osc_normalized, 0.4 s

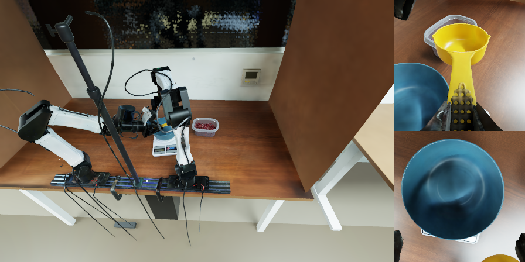R 326 -99 218, 18 12 -98, 30 -95 -6, 87. L 226 -86 188, 45 -79 -43, -87 -49 0, 19. Camera -454 -335 817, 72 6 -69, 6 -100 -2

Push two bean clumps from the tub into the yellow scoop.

[0.033, -0.143, -0.031, -0.001, 0.020, -0.346, -0.75, 0.078, -0.212, -0.113, -0.010, -0.015, -0.003, 0.94]
